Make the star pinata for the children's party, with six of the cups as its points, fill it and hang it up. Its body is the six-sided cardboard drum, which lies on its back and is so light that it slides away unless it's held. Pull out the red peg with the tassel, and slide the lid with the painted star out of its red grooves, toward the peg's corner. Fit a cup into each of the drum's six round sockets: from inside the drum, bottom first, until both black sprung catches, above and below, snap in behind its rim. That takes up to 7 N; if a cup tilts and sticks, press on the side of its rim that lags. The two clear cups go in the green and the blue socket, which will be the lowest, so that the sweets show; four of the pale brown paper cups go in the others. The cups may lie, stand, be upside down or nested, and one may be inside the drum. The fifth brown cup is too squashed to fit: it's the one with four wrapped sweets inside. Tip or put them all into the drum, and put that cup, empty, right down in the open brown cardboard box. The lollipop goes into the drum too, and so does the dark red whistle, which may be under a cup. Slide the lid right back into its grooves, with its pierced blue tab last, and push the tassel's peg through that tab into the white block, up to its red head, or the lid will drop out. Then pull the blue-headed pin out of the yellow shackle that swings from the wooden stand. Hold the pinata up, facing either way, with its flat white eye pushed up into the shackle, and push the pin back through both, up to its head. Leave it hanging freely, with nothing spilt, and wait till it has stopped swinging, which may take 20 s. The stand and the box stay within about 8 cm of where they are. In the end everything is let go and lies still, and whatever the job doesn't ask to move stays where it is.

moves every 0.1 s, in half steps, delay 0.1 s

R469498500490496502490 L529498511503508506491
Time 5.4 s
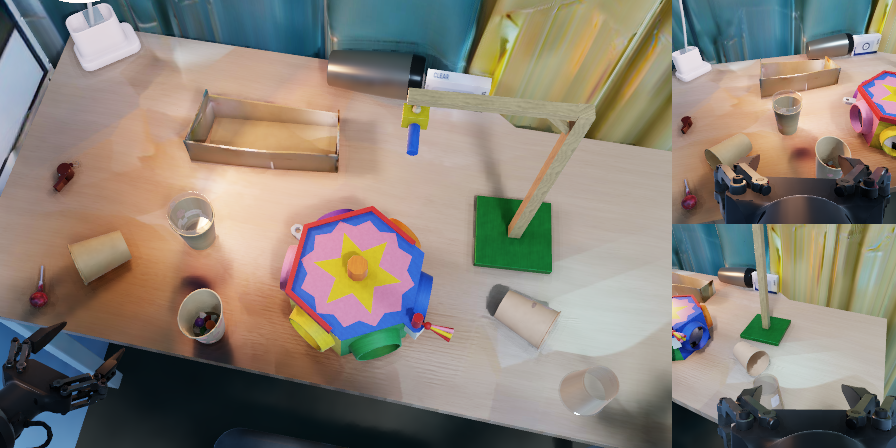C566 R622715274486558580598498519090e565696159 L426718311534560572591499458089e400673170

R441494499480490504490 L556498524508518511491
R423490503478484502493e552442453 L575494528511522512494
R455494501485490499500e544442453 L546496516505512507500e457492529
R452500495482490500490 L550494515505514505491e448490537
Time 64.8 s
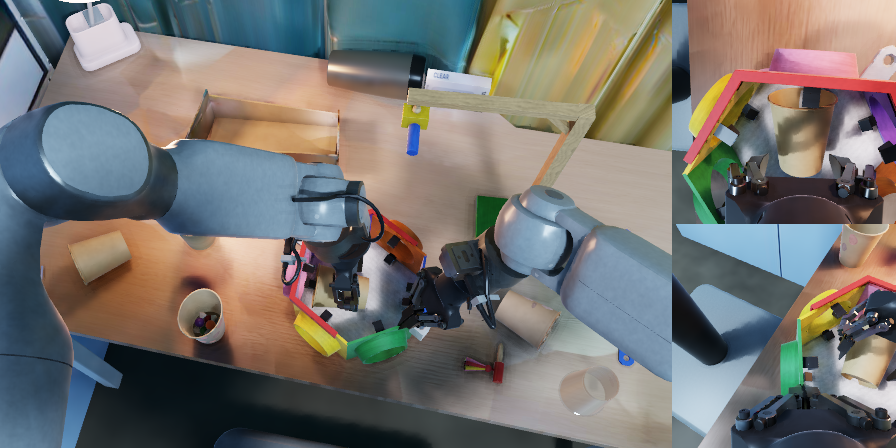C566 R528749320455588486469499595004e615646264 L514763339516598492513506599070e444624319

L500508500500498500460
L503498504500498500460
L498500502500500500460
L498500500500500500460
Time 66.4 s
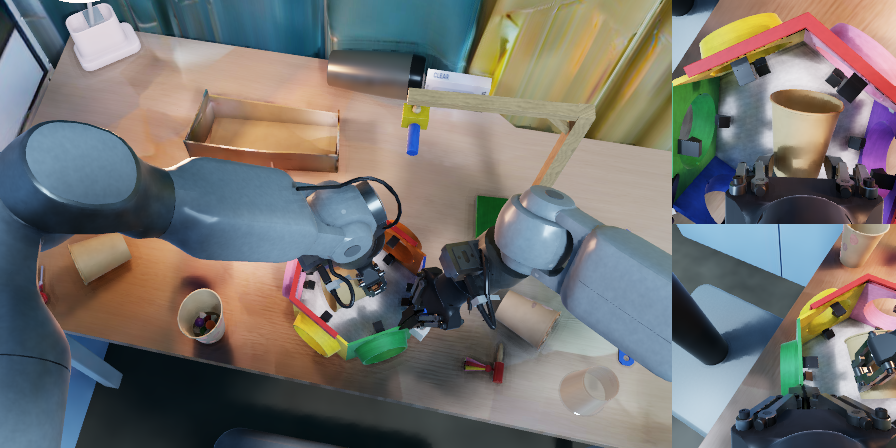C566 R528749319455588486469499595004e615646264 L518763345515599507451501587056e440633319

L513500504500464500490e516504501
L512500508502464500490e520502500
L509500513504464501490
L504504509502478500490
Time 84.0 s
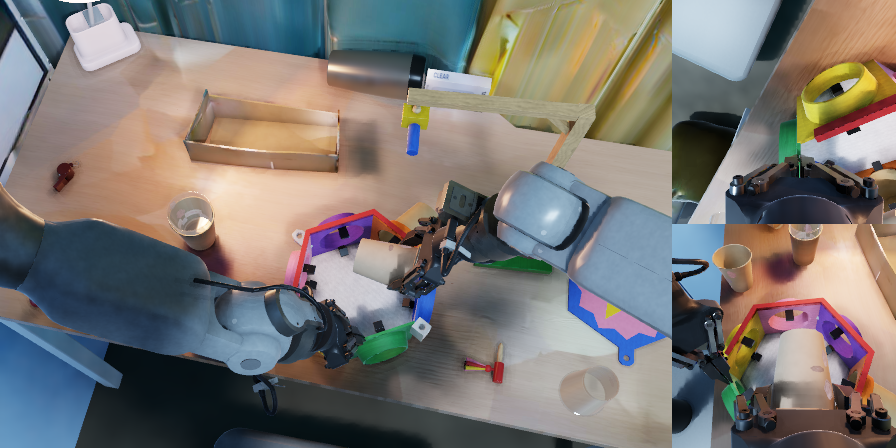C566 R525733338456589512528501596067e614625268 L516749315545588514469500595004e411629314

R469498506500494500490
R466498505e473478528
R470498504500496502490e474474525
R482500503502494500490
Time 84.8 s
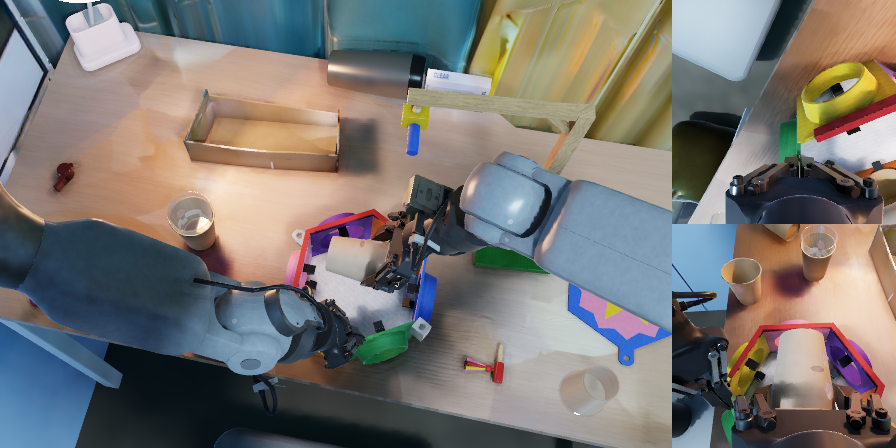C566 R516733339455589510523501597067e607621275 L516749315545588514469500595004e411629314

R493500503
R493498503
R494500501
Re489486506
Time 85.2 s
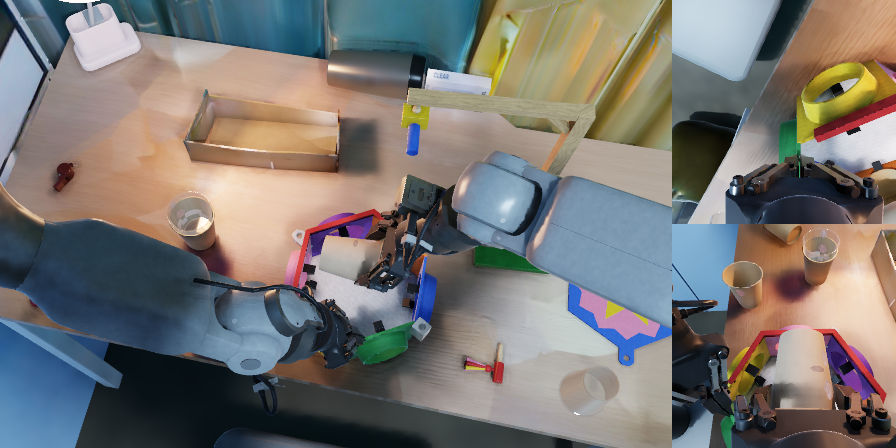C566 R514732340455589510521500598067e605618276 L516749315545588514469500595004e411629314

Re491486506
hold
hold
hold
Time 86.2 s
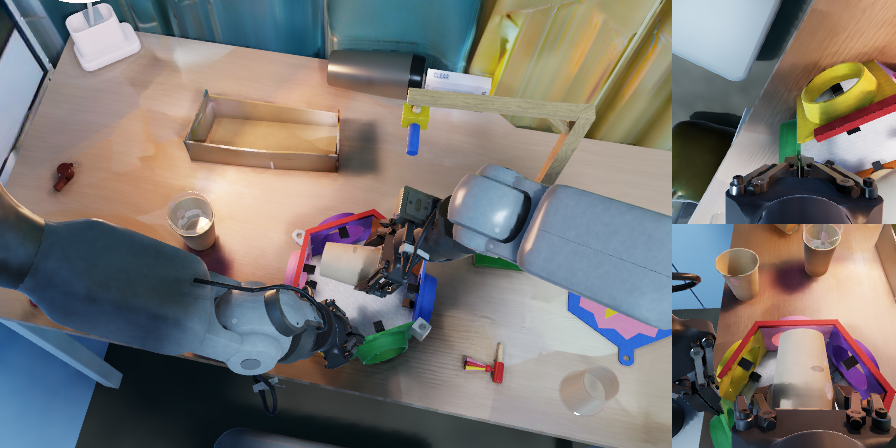C566 R514742341455589510521499598067e602622279 L516749315545588514469500595004e411629314

R499566494
R501566494
R500572498
R501566494
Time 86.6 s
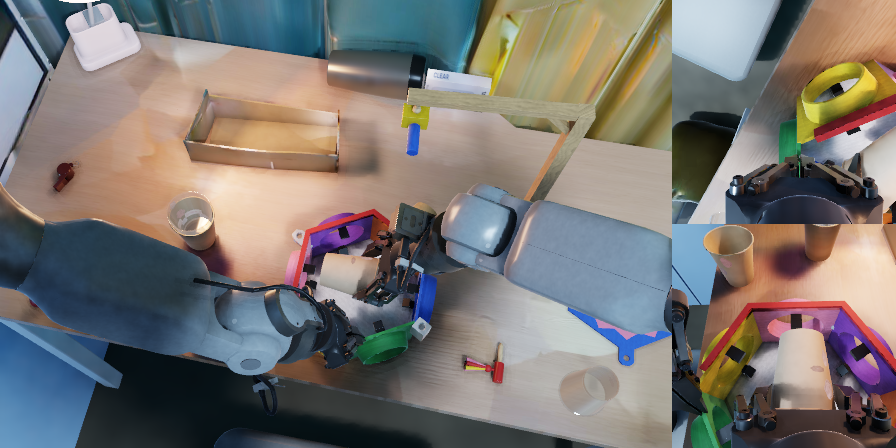C566 R514754341455589510521499598067e599629282 L516749315545588514469500595004e411629314

R481536496
R462512505
R449502508
R449502508
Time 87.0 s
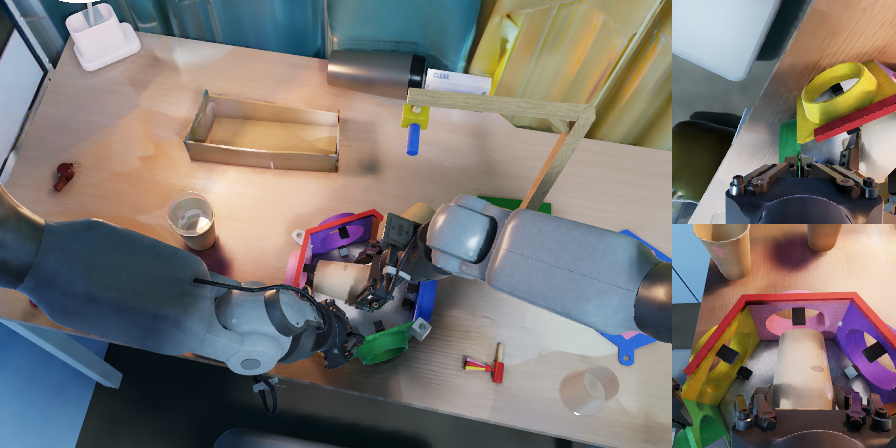C566 R509761342455589510521500598067e595634285 L516749315545588514469500595004e411629314

R449504508
R449504508
R449502508
R449502508
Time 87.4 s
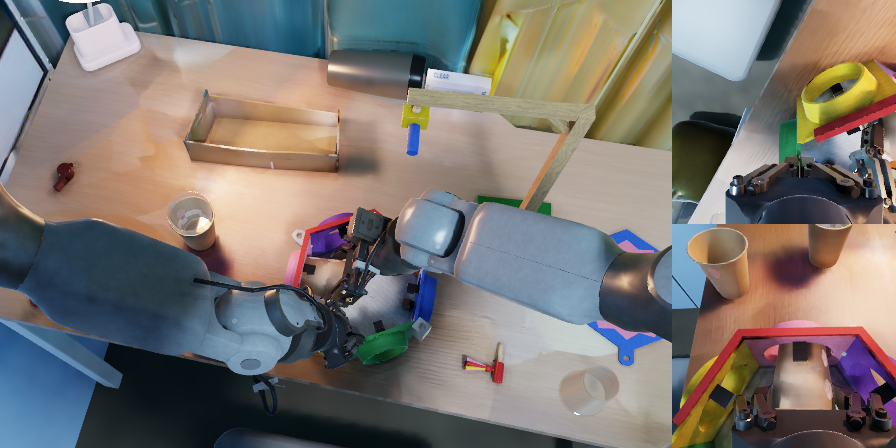C566 R500761344455589510521500598067e589636288 L516749315545588514469500595004e411629314

R466500505500498500514
R485500499500498500509
R498502498500500498507
hold
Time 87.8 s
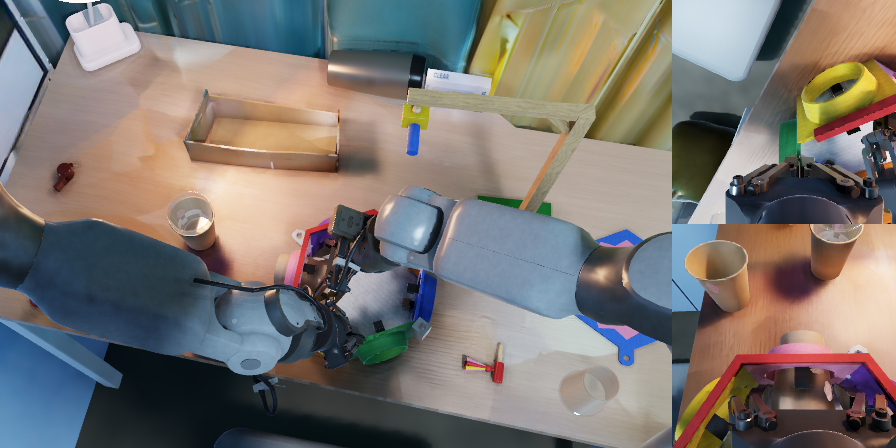C566 R495761345455589510520499598075e585637290 L516749315545588514469500595004e411629314

hold
hold
R519478494498500500509
R537456491498500500509
R562468492497502486506
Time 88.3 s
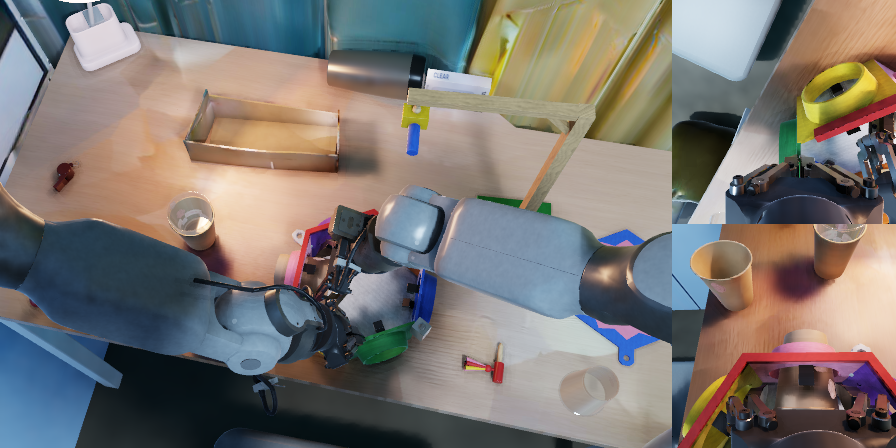C566 R496759343456589509520500598080e585635290 L516749315545588514469500595004e411629314

R573492490495502473500
R545518489496498478475
R517536495498498488475
R507550495499498494468
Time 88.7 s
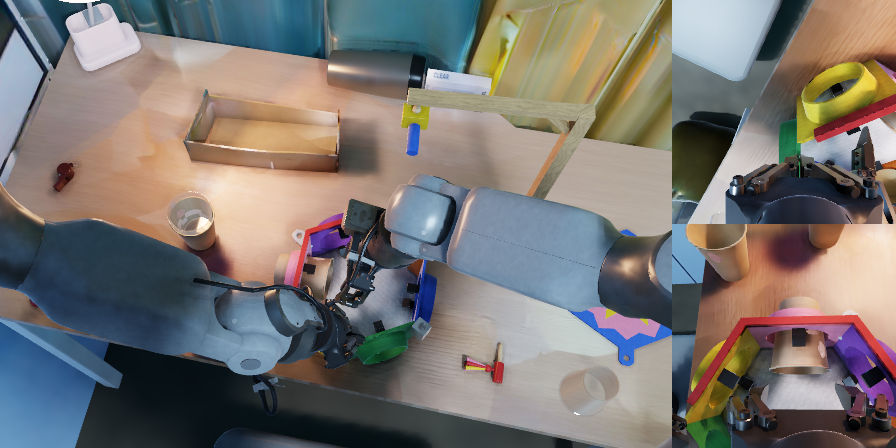C566 R507758342468594507521500598070e587630290 L516749315545588514469500595004e411629314

R501554496499500496481
R484540499500500498489e470520512
R468524502
R456510506
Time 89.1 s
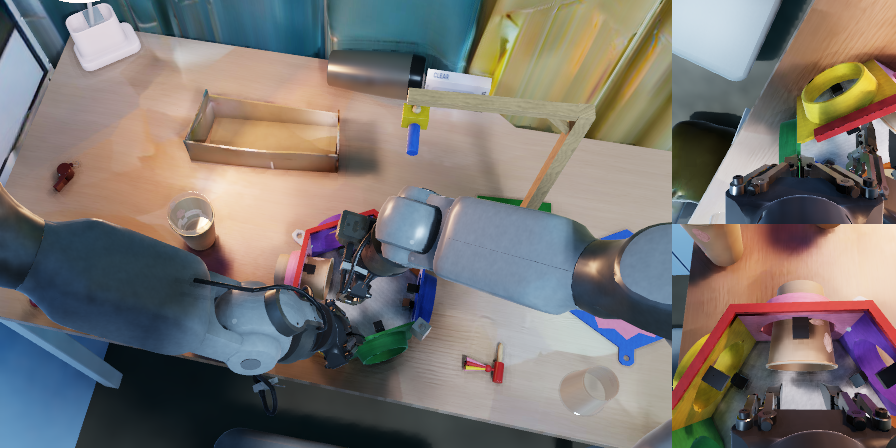C566 R506766342470595507521500598045e582634292 L516749315545588514469500595004e411629314

R454504507
R456500506
R456500506
R464502505
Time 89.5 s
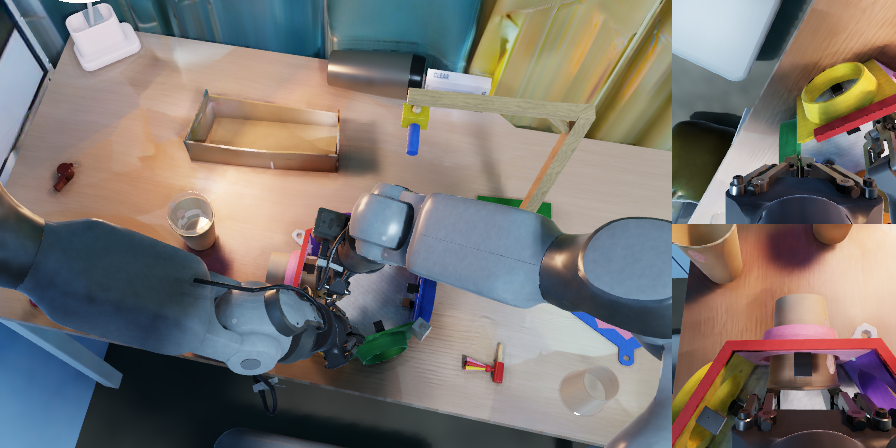C566 R498767344471595507521499598044e576636294 L516749315545588514469500595004e411629314

R470500502
R480500500
R490500500
R494486499
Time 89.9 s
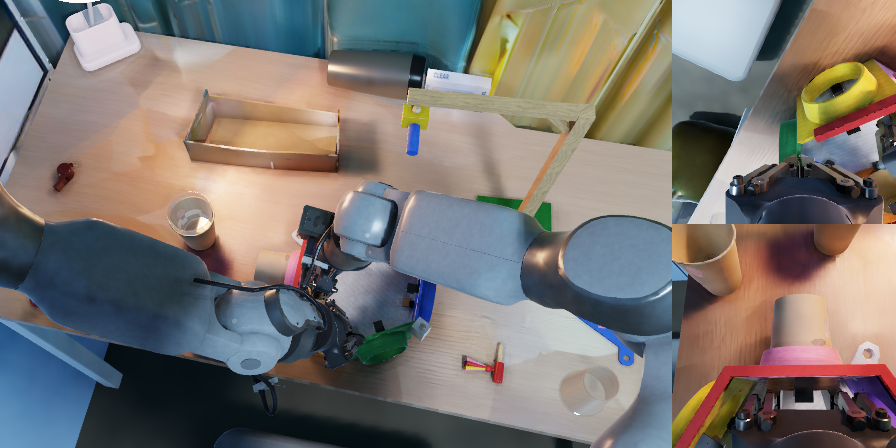C566 R494767345471595507520499598044e573637295 L516749315545588514469500595004e411629314

R493470497
R494460499
R498458502
R502462502
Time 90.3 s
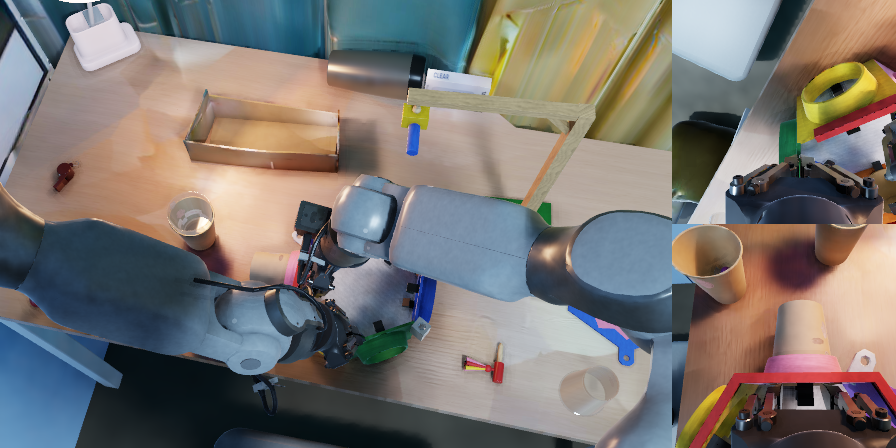C566 R493762345470595506520500598044e573634295 L516749315545588514469500595004e411629314

R502462500
R500476500
R500490500e498484500
R527484493e517472495
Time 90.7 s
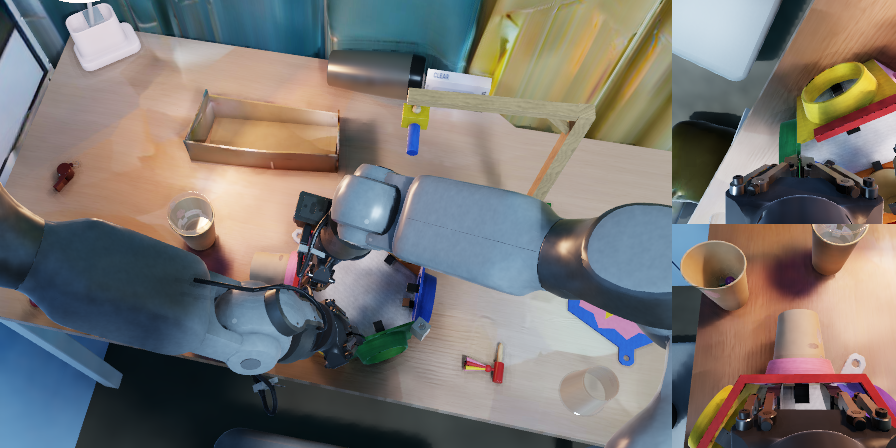C566 R493756345470595507520500598044e576629294 L516749315545588514469500595004e411629314

R555472489
R552474494
R552464494
R553448488
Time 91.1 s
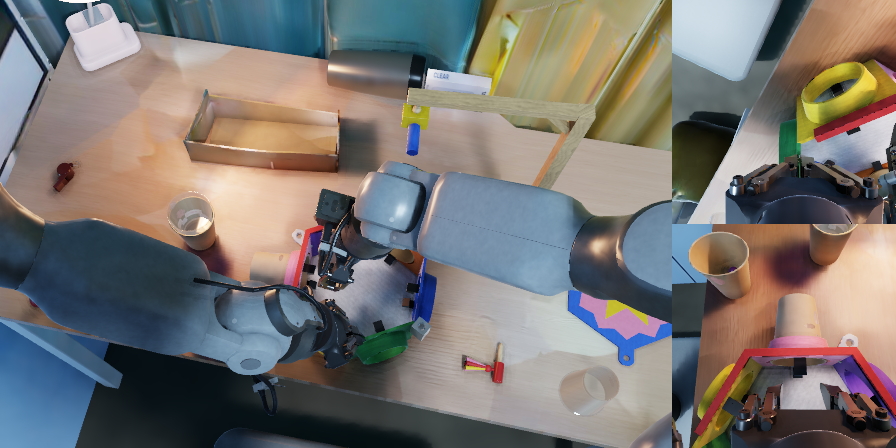C566 R501752343470595506520500598044e581623292 L516749315545588514469500595004e411629314

R562436492e541428472
R562432494e535422469
R540458496
R515484501
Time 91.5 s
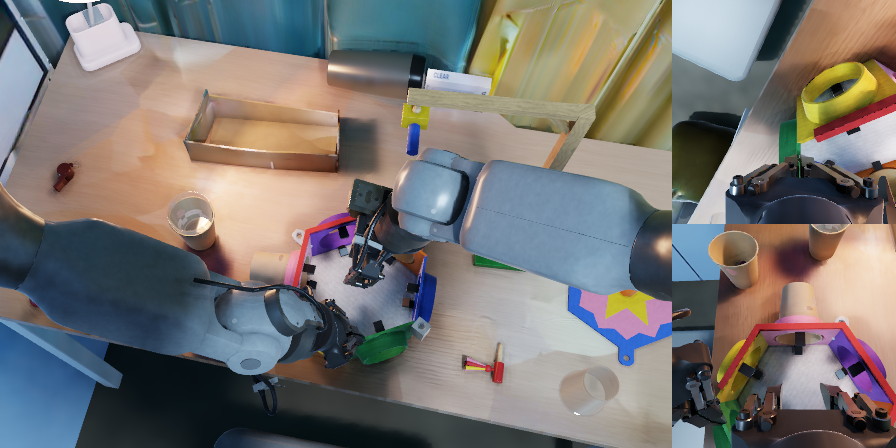C566 R511741341470595506520500598044e587613288 L516749315545588514469500595004e411629314

R501500496
hold
hold
R520500506504512509500 L498502500500498500527
R540498517508524519500 L498502500500498500527
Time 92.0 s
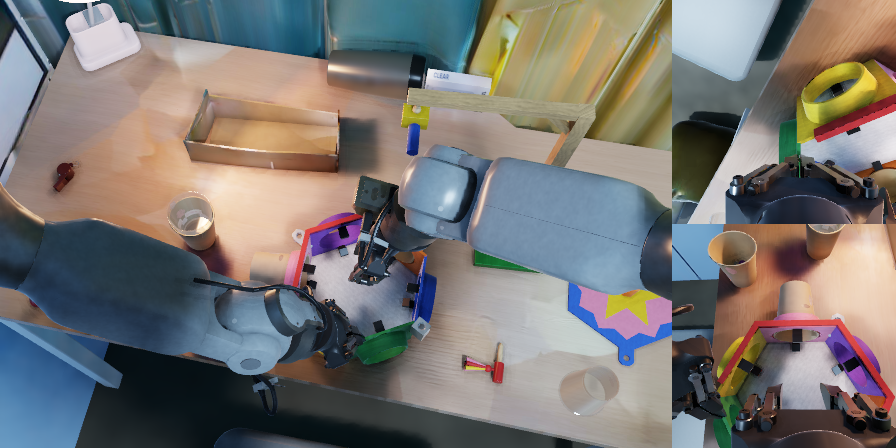C566 R512739341469595508521499598044e590611286 L516749315545588514469500595006e411629314

R557500519508530521492 L502500498500500500521
R557500519508530521492e570516452 L504496499500500500506
R548500515508526519490e557514456 L492468500
R547504511507522515494 L480442502
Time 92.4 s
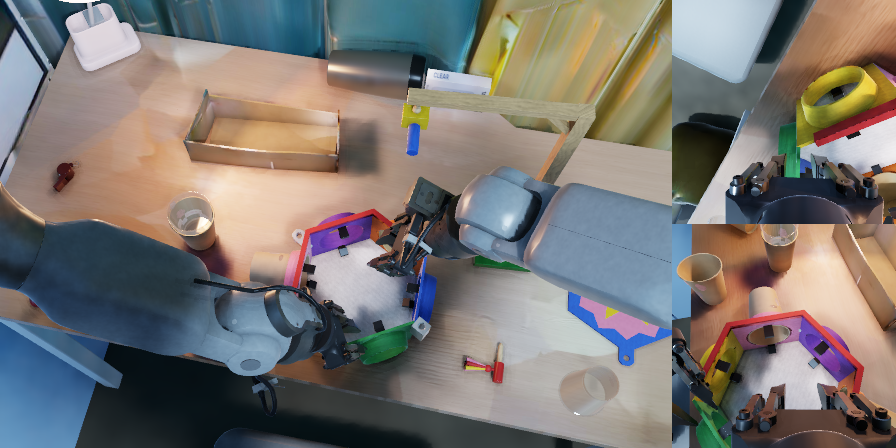C566 R520738346459589521540497592037e603615278 L514749315544588515468500595029e410629313

R538502509505520515500 L480432500
R536504509505520513500 L464462505500500500511
R535502512507518513500 L445490513500498500511
R533502510507518513500 L432504519498496502508
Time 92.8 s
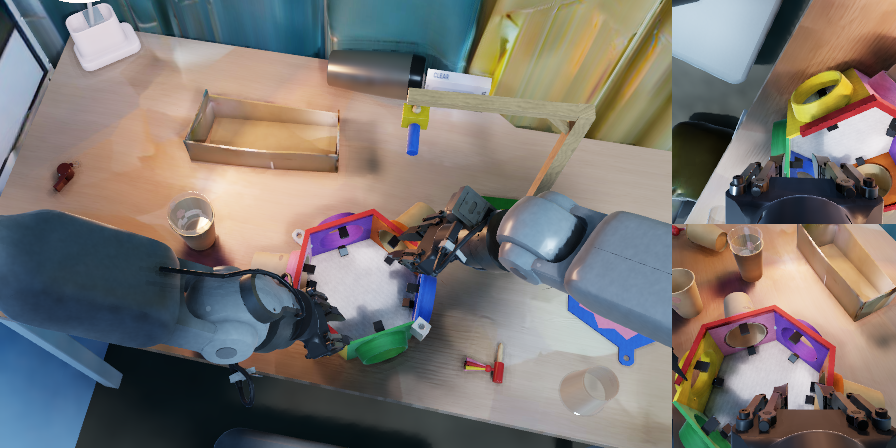C566 R528738349454583532552497585032e611618271 L507740317544589515468500595035e402622309

R524502506502514510500 L460500512
R524502506502512510500 L460498516500498500510
R527498513507516513500 L445500521500498500509
R537502513507520513500 L432502526500496502506
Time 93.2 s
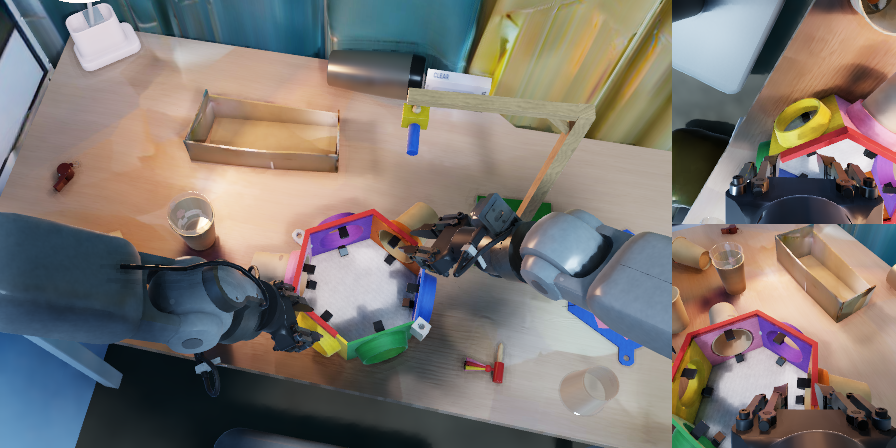C566 R533738351451578539561498579032e615621266 L496742320543589514466501594046e394620304

R523504504502512508500 L459498518
R510504500 L459500518500498500509
L447500523500498500509
L432502530500496502506
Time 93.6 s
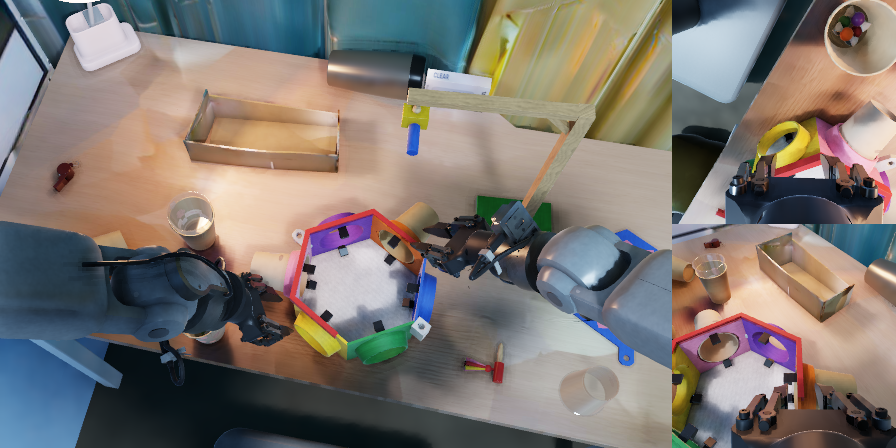C566 R537738352450575544566500575032e618623262 L485743324541590514465501594054e387618299

L459500520
L459500520500496502510
L447500523500496502510
L432502530500496502506
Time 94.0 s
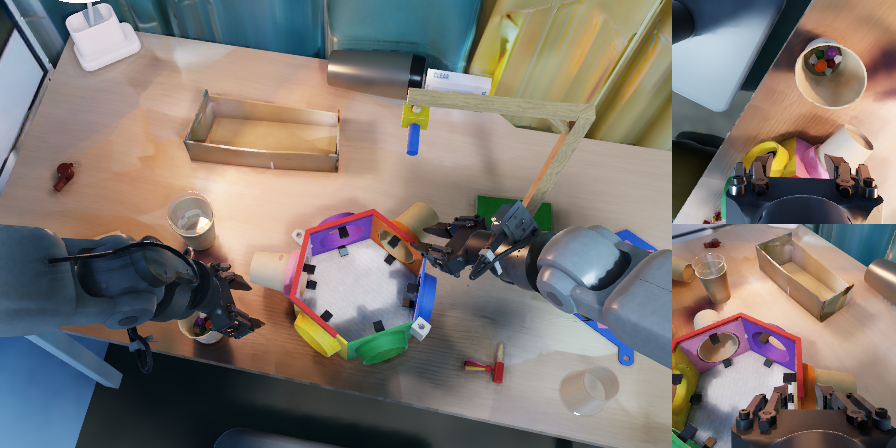C566 R537738353450575544566500575032e618623262 L474744328539591515463501593063e381617293

L457500521
L458500523502498500509
L447500523502498500509
L430504530500494502507
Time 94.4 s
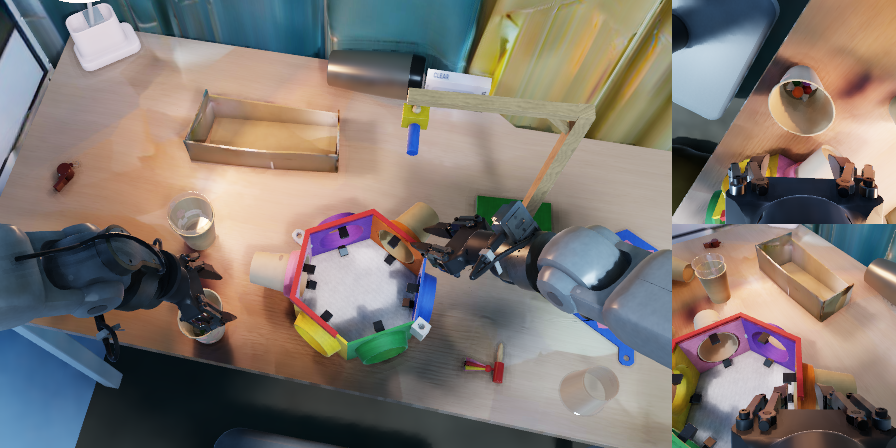C566 R537738353450575544566500575032e618624262 L463745332538591515462501592071e376616288

L459498520
L459498522502498502509
L447500523500498500509
L432504530500496502506
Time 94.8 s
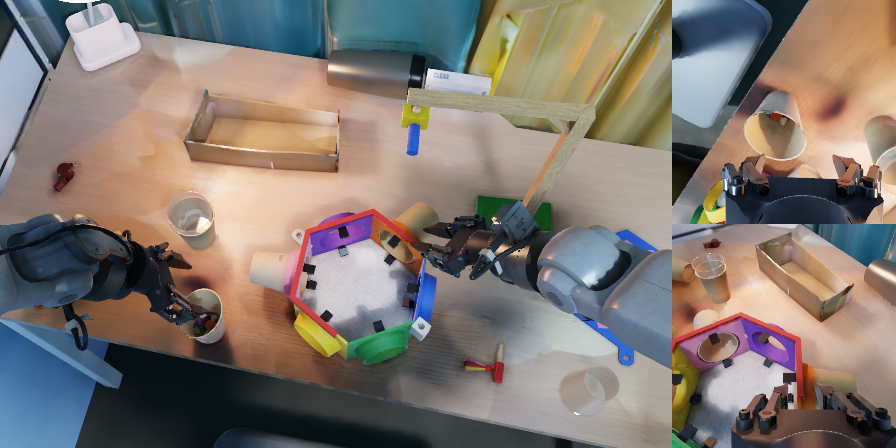C566 R537738353450575544566500575032e618624262 L452746335537592515460501592080e373616283

L456500523
L459498522500498500505
L448500524500498500505
L429504532
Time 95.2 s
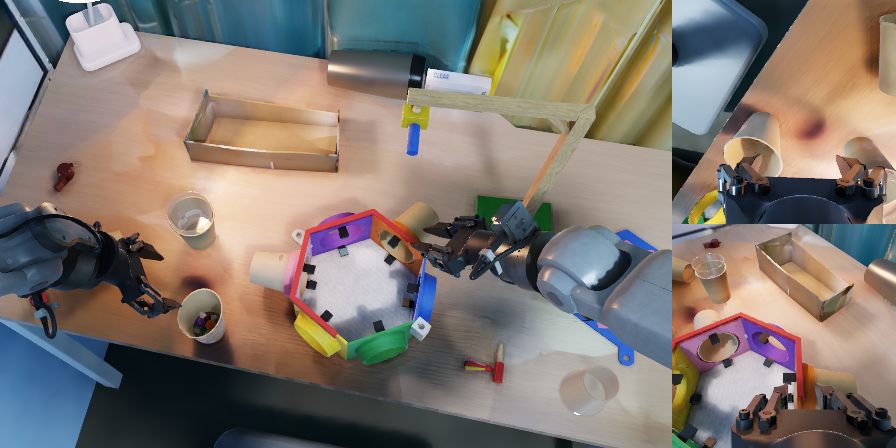C566 R537738353450575544566500575032e618624262 L441747339536592515459501591086e370616279

L455500521502496502500
L456500523
L448500524500498500500
L430504530498496502500
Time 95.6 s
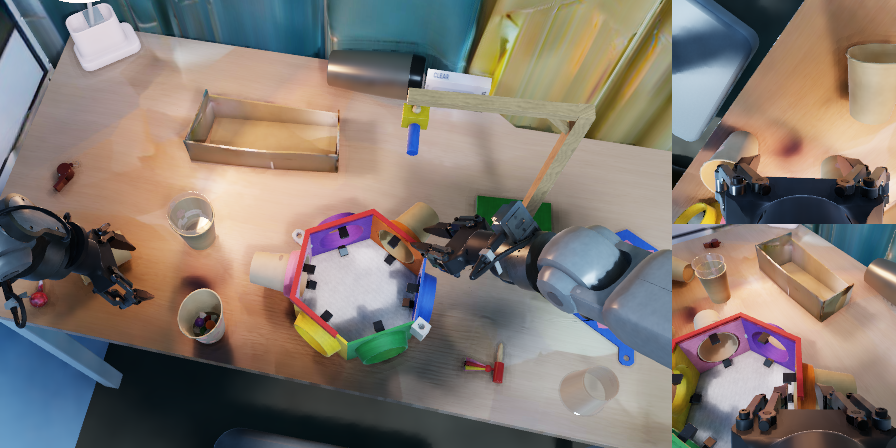C566 R537738353450575544566500575032e618624262 L430748343534593516457501590088e368616277

L456500523
L456500523502498502500
L445502523502498502500
L434504527500496502500
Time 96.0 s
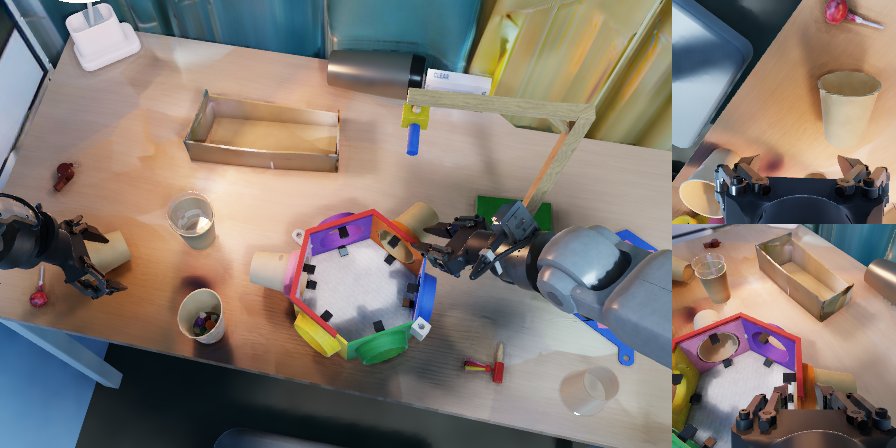C566 R537738353450575544566500575032e618624262 L418749347533593515455501589088e368617276

L455500521
L463502517500498502500
L468502514
L470502514
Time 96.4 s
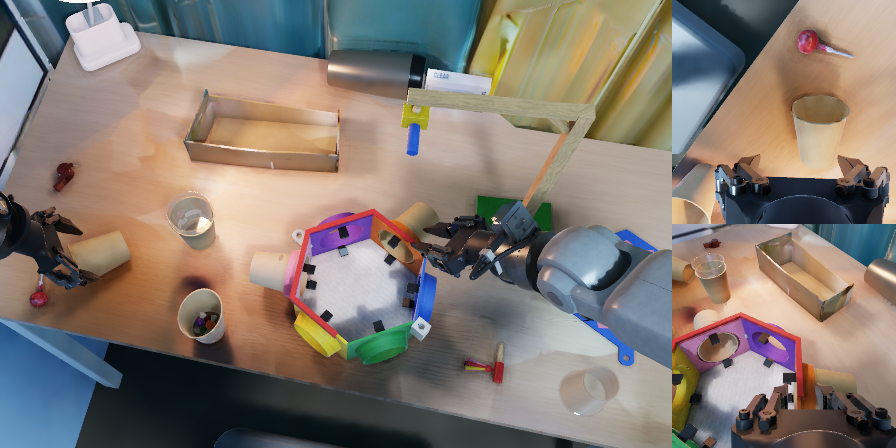C566 R537738353450575544566500575032e618624262 L408749351531594516454501589088e368617276

L474502511500498502500
L481502508
L487500507
L491500506
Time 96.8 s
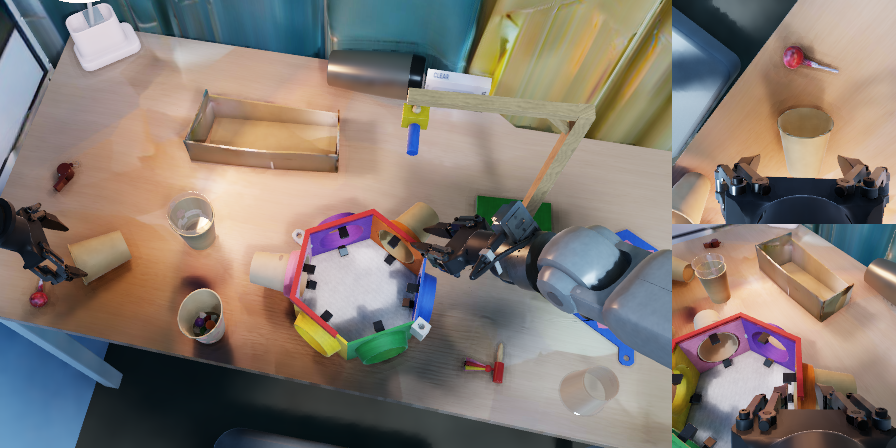C566 R537738353450575544566500575032e618624262 L403750353530594516453500588088e368617277

L493500505
L495500505
L495500505
L495498505
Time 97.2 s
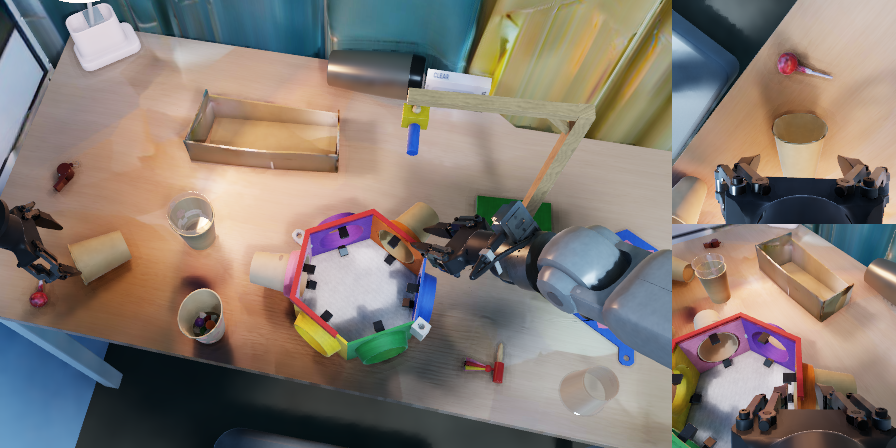C566 R537738353450575544566500575032e618624262 L400750353530594516453500588088e368618277

L497498505
L501498504
L505498503
L507498503
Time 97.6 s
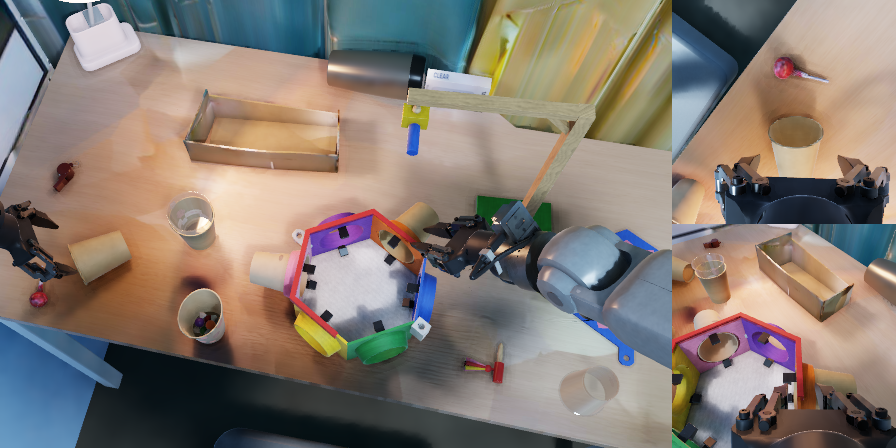C566 R537738353450575544566500575032e618624262 L399750354530594516453500588088e369618278

L507498503
L506498501
L507498503
L504498501
L504498501
L505498503
L505498503
L504498501
L504498501
L505498503
R494518503 L511522502500498500500
R491538508 L517546503
R487550509 L519552502
R487550507 L515548505
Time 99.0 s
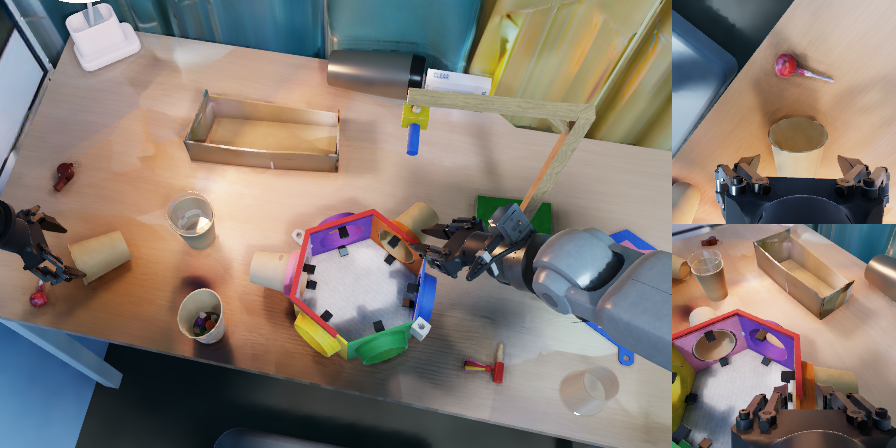C566 R536743354450574544566500575032e617626264 L401756354530594516452500588088e371620281

R491530504 L514546509
R494512501 L514546509
R496500503502500500468 L509526506500500500460
R496498501502500500468 L505506503502500500460
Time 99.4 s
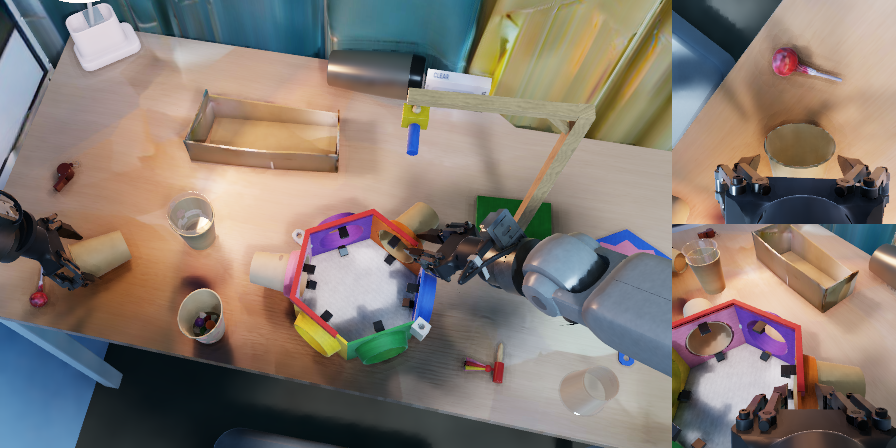C566 R535748354450575544567500575027e615629267 L404765355530594516452501588083e375624288

R496500499500500500480 L503498506502500500460
R498500498500500500493 L504498501500500498460
R498500500500500500493 L506498501500500498460
R498500500500500500493 L503498504502500500460
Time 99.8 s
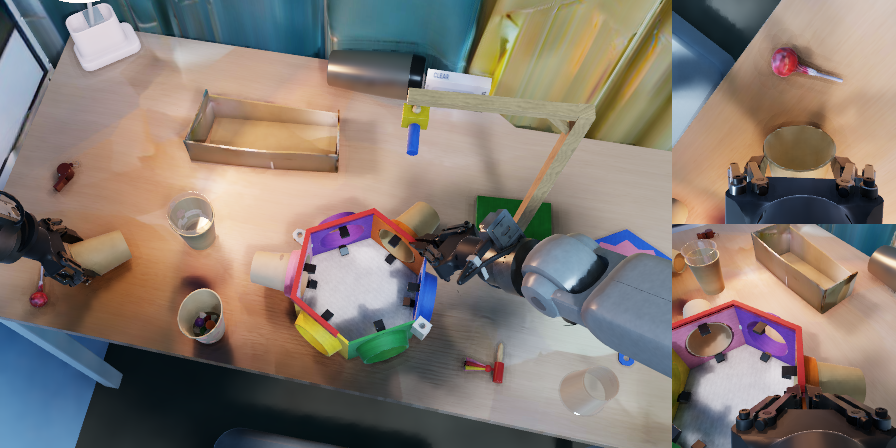C566 R535748355450575545567500575008e615629267 L404766355530594516452501588070e375624288

R498496498 L507468503
R498492498 L511438502502498498490
R498488500 L517424505
R498488502 L515450501
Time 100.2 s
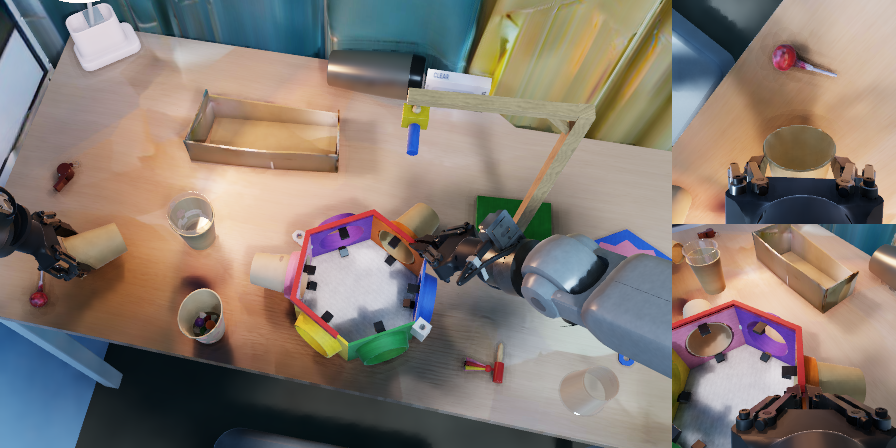C566 R535748354451575544567500575008e615629266 L404758356529594517451500587070e373621284

R500490498502506502493 L534458508503494493490
R503494493500512502493 L549454509502486491490
R504496487500514502493 L560446515506484491490
R500496490500510500493 L547460511505492493490
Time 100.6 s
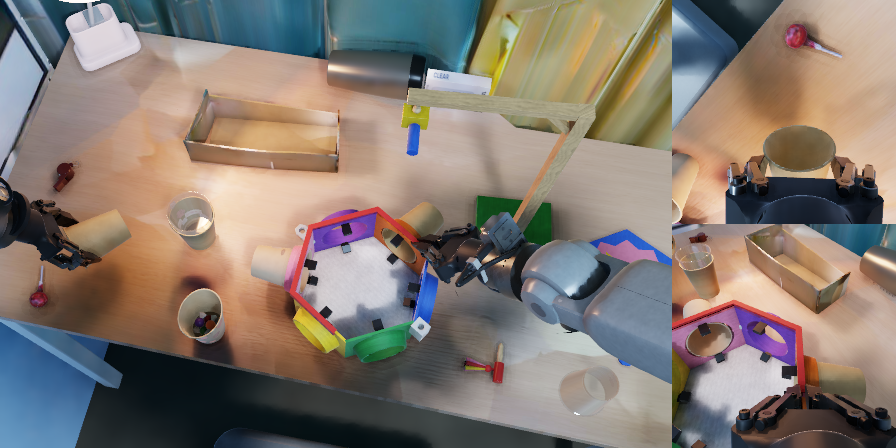C566 R536746354453574548571499571008e616629265 L409749357531593520444500583070e370618279

R499498486498512500493 L550466507504492491490
R502496487500518500493 L557460511504486491490
R502498481500518502493 L570452513506484489490
R499500482500512502493 L553464510504490491490
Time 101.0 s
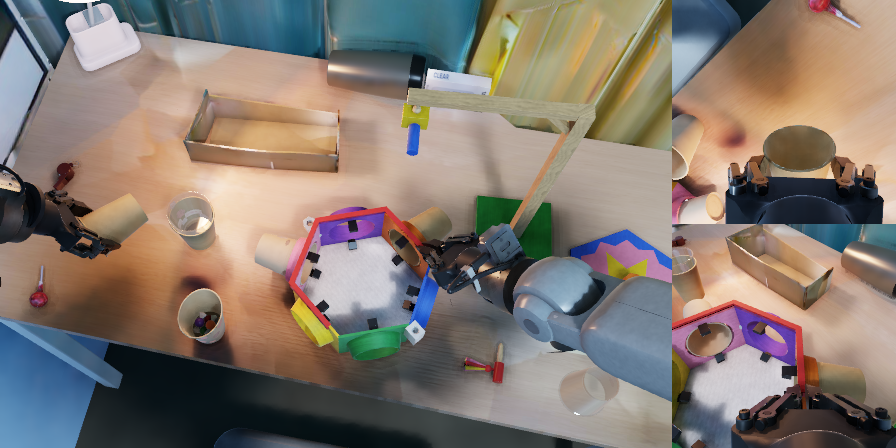C566 R537746352459575553578499562008e618629263 L418742360534590526437501577070e367617275

R498500492500506502493 L555476501503490493490
R495500497 L566476503503484495490
R498500498500504500493 L583472498502486491490
L560482494501492494490
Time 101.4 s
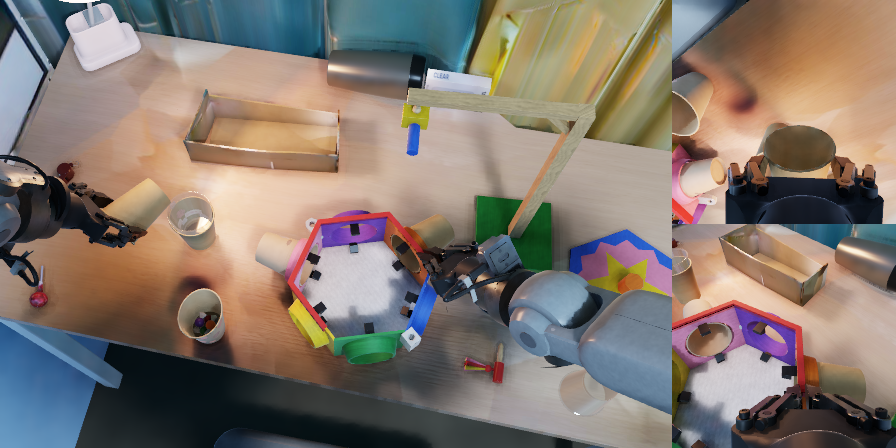C566 R538747350461574554581499559008e619630261 L429736361534588532428502570070e367617275

R493500497 L557490491500492498490
R496502499 L568490491500486498490
R496504499 L585486487499486496490
R496502501 L559492489500492498490
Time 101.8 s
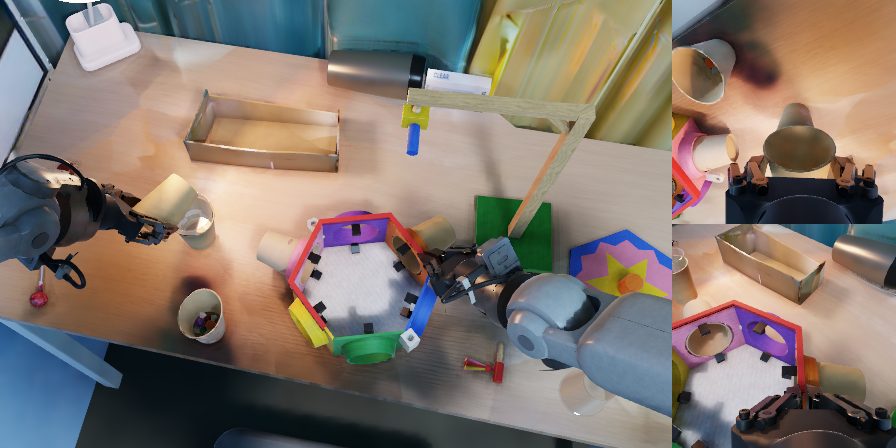C566 R538747349462575555582499558008e619630261 L441734361532587536421504562070e369617278

R496500503 L560494486500492498490
R496498503 L567496487500484498490
L586492481500486498490
L558494485500492500490
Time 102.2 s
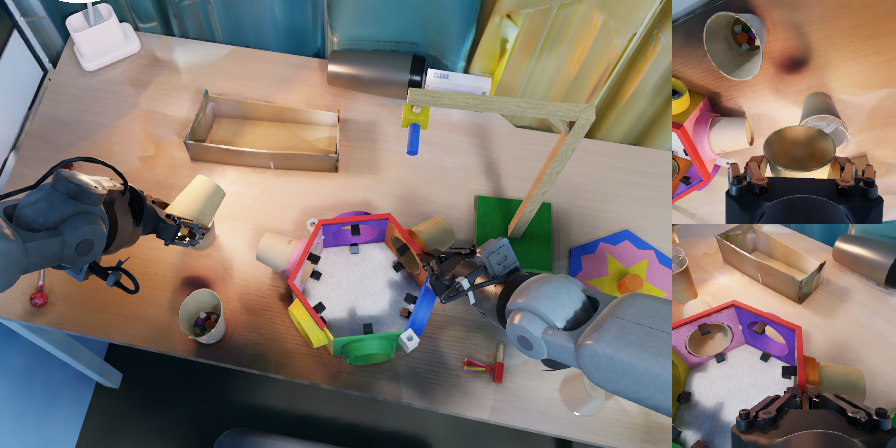C566 R538748349462575555582500558008e619631262 L452734359529588539415504553070e374617284

L558496485500490500490
L566498483500484500490
L585496475500486498490
L556496483498490498490
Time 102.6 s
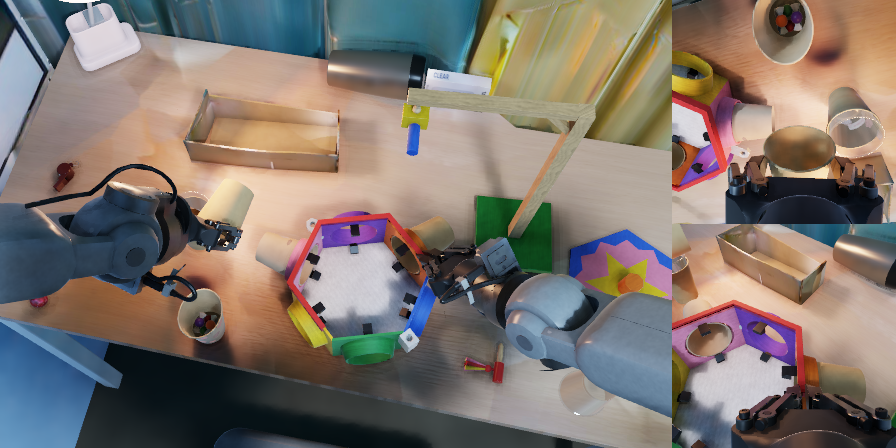C566 R537748349462575555582500558008e619631262 L464733357524588542410504543070e381617293

L555496481498490500490
L564496483500484502490
L582496474500484500490
L555496481500490498490
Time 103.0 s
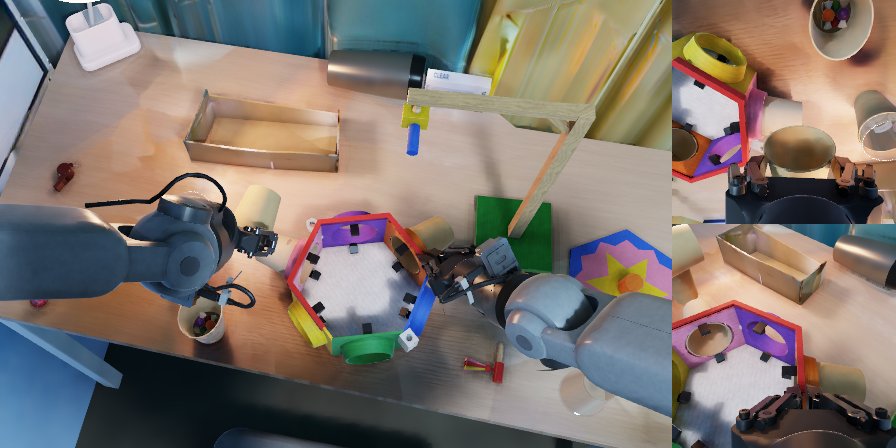C566 R537748350462575555582499558008e619631262 L476733354518588544405503532070e391619302

L555496479500490498490
L561496480500480500490
L579492476500482500490
L552494486500488500490
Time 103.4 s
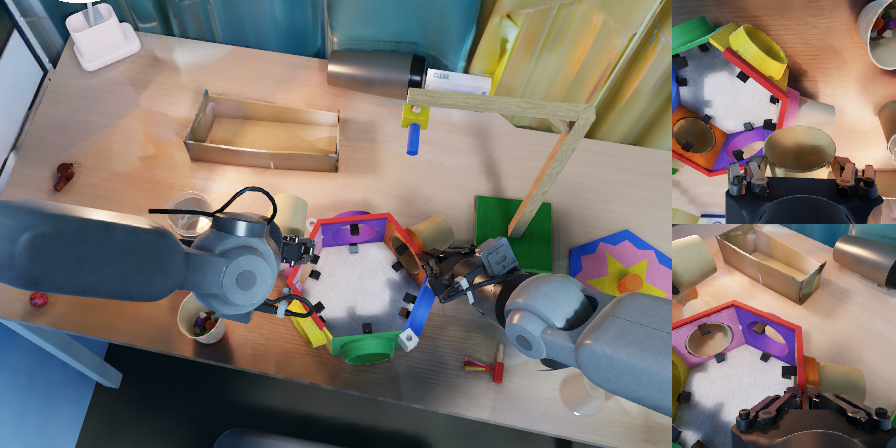C566 R537748350462575555582499558008e619631262 L488733349512588545402503521070e403621309

L550496486500486500490
L560498482500480500490
L575494477500482500490
L550496486498488500490
